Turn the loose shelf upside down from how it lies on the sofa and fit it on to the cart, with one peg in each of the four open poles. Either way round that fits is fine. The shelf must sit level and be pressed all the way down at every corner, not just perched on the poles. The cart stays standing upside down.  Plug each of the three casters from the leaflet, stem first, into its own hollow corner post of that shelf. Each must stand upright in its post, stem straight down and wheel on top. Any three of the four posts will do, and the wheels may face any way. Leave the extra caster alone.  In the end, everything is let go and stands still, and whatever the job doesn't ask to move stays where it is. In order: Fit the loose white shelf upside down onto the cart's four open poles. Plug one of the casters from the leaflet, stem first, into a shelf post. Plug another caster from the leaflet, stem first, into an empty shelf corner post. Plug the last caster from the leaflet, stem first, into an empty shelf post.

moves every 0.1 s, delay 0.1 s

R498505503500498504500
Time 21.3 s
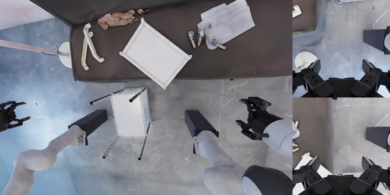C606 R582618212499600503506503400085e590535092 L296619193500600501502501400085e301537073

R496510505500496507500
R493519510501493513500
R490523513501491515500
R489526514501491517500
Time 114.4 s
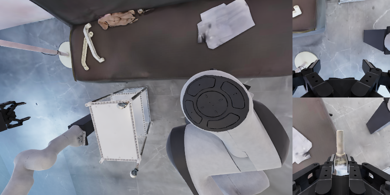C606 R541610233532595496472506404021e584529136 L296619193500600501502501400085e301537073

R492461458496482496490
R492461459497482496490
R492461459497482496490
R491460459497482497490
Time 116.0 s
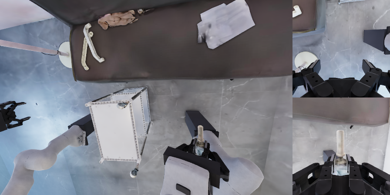C606 R532576197541591507586459530021e601529124 L296619193500600501502501400085e301537073

R503497500498494499490
R503498500
R501499500
hold
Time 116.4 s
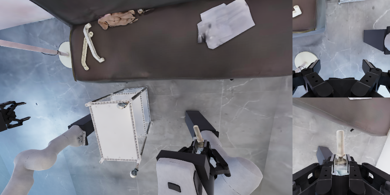C606 R533576197541591507584459535021e601529125 L296619193500600501502501400085e301537073

R501498500
R501498500
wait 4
R498500501501499500490e499500500
R492499504501495498490e493499503
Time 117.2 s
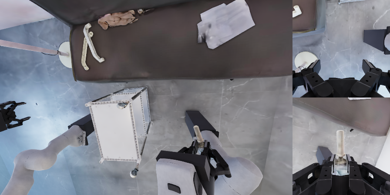C606 R533575197541591508584459535021e600529125 L296619193500600501502501400085e301537073

R481498508502489495490e483497508
R468498512502484491490e471496513
R456497514503479488490e461497516
R447496514504475486490e455499515
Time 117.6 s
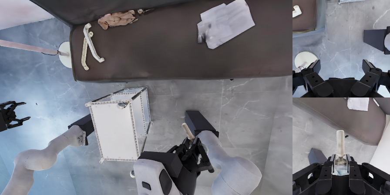C606 R521575201548585521568448552021e591528128 L296619193500600501502501400085e301537073

R436495510504471484490e449502512
R426497504504469482490e443506509
R416500497505467479490e436511504
R408504487505465477490e434516499
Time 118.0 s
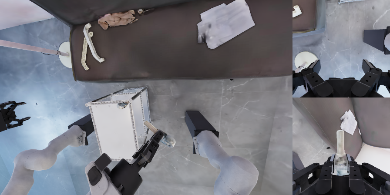C606 R490574202552569551521432570021e568531130 L296619193500600501502501400085e301537073

R402507475505464475490e433523491
R399510462507464473490e433529482
R400515449508465472490e436535476
R404522438509467472490e442541471
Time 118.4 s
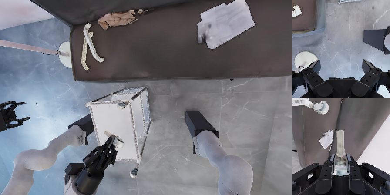C606 R448580184537543582455431557021e543542124 L296619193500600501502501400085e301537073

R410525426510469472490e448545465
R419529416512470472490e456549461
R430533411513473474490e465551460
R442535410513475476490e473551460
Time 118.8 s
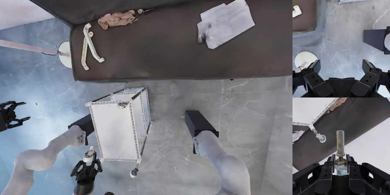C606 R414594148507517598412454514021e525561108 L296619193500600501502501400085e301537073

R453535411513478477490e481550461
R464534415513481480490e487548465
R474532424513484483490e492544469
R483529435512487486490e496538474
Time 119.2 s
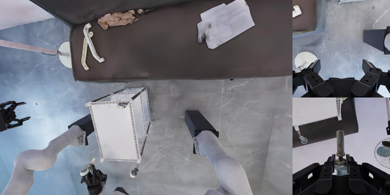C606 R399609111479499598403484480021e519579093 L296619193500600501502501400085e301537073

R490523448509490489490e500529480
R494516462506493492490e500522486
R496508480504496496490e500513493
R497503495e499506498
